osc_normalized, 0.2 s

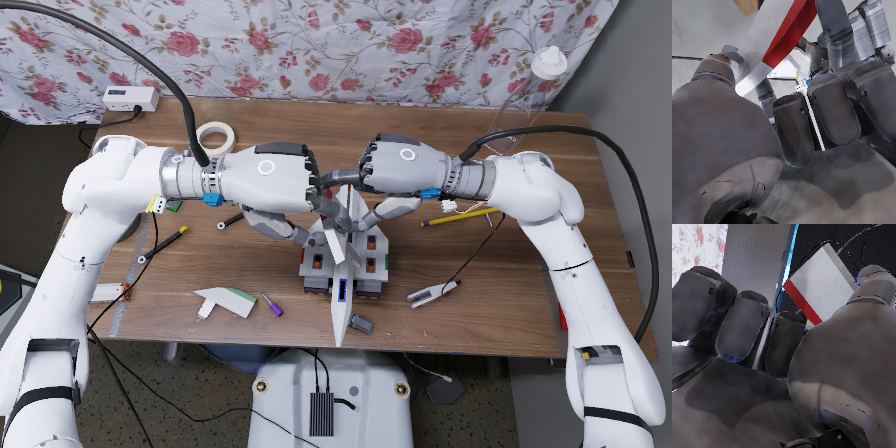R 433 3 408, -15 70 -70, -48 -67 -57, 61, tips -47 -132 235, -43 -206 237, -13 -144 135, 8 -147 132, 28 -154 129. L 373 6 444, -1 -57 -82, 34 -78 53, 11, tips -55 155 222, -56 175 223, -25 147 126, -5 154 128, 13 161 121. Camera 149 4 947, 43 0 -90, 2 -100 1

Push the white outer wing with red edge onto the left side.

[0.012, -0.077, 0.072, 0.000, 0.000, 0.000, -0.37, 0.000, 0.000, 0.000, 0.000, 0.000, 0.000, 0.000, 0.000, 0.000, 0.000, 0.000, 0.000, 0.000, 0.000, 0.000, 0.028, 0.033, -0.066, 0.055, 0.125, 0.042, 1.00, 0.000, 0.000, 0.000, 0.000, 0.000, 0.000, 0.000, 0.000, 0.000, 0.000, 0.000, 0.000, 0.000, 0.000, 0.000]
